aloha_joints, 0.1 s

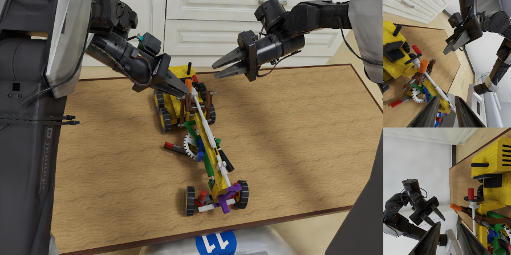R joints 19 136 -120 39 66 22, 427 -30 516, -18 94 -28, -4 -29 -96, 26. L joints -18 124 -107 51 -52 16, 368 69 519, -24 -81 -53, -45 -39 80, 26. Camera -39 181 992, 54 -20 -81, -19 -97 12
[-0.315, 2.161, -1.870, 0.891, -0.902, 0.278, 0.27, 0.333, 2.367, -2.102, 0.677, 1.145, 0.384, 0.28]

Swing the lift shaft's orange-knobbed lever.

[-0.290, 2.101, -1.765, 0.725, -0.925, 0.280, 0.27, 0.332, 2.367, -2.001, 0.798, 1.128, 0.293, 0.27]
